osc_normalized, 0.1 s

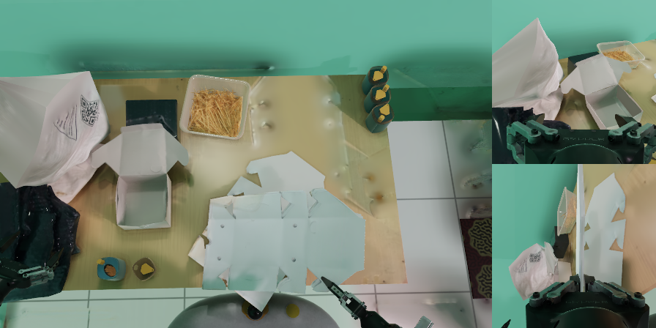R 197 -173 126, 69 66 -29, -12 -29 -95, 7. L 295 462 252, 75 -28 -60, -36 -93 -2, 104. Camera 163 18 1208, 29 -1 -96, -2 -100 0

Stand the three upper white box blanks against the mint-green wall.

[0.000, -0.003, 0.001, 0.000, 0.000, 0.000, 1.00, 0.000, 0.000, 0.000, 0.000, 0.000, 0.000, -1.00]
